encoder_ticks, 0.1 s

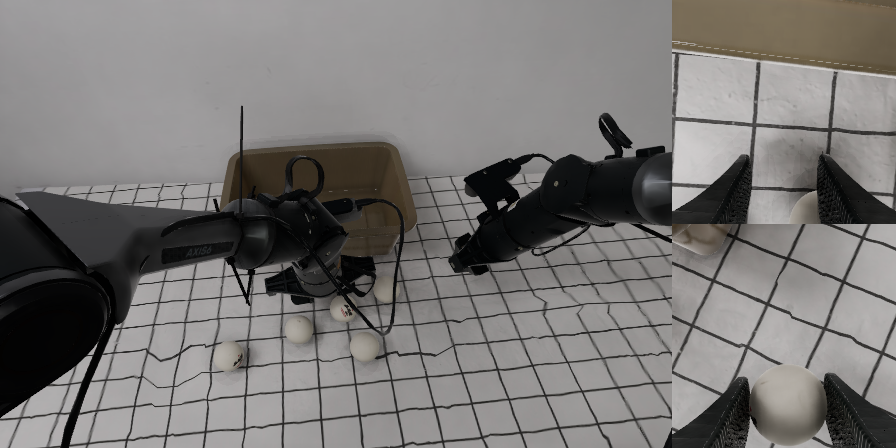R joints 13 107 -61 23 25 -37, 399 -172 63, 36 25 -90, 52 -86 -3, 38. L joints -40 119 -77 16 36 -62, 368 41 31, 32 -3 -95, 16 -98 8, 34. Camera 13 11 546, 69 2 -73, -1 -100 -3
2194,3266,1352,2307,2330,1622,38,1597,3403,1171,2226,2458,1346,34

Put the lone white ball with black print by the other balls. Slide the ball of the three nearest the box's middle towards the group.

2194,3265,1353,2307,2326,1623,33,1596,3403,1173,2226,2460,1346,33
